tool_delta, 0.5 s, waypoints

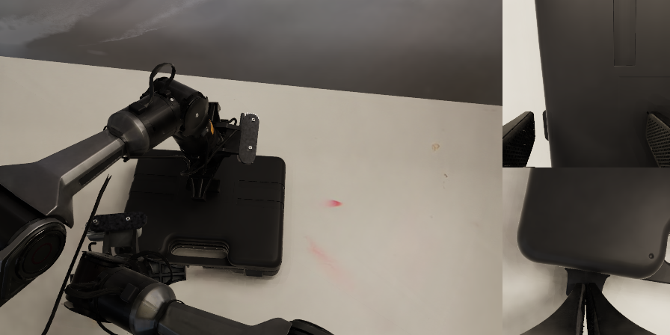R -178 702 276, -2 91 41, 100 -1 7, 0. L -59 656 453, 16 96 24, -12 26 -96, 77. Camera 736, 0 82 57, 100 0 0

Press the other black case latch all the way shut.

R488500524498497498500 L495519523493497501499
